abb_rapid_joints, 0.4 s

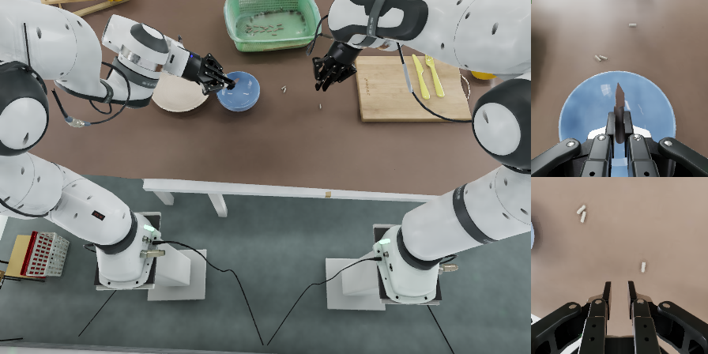R joints 17 -2 5 -132 26 125 -3, 419 -142 95, -18 31 -93, 16 -93 -34, 21. L joints -29 -8 5 -148 -77 135 125, 417 126 88, 7 -76 -65, -100 -10 0, 11. Camera -199 -11 923, 37 2 -93, 5 -100 0
T_ROB_R: MoveAbsJ [17.4,-1.5,5.1,-131.8,25.9,124.8,-2.9], vmax, fine, tool0;
T_ROB_R: g_MoveTo 20.6;
T_ROB_L: MoveAbsJ [-29.2,-7.8,4.8,-147.6,-76.7,135.0,124.6], vmax, fine, tool0;
T_ROB_L: g_MoveTo 10.8;

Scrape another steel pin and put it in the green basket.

T_ROB_R: MoveAbsJ [18.4,-3.2,7.3,-135.5,17.1,129.3,9.2], vmax, fine, tool0;
T_ROB_R: g_MoveTo 20.1;
T_ROB_L: g_MoveTo 0.0;
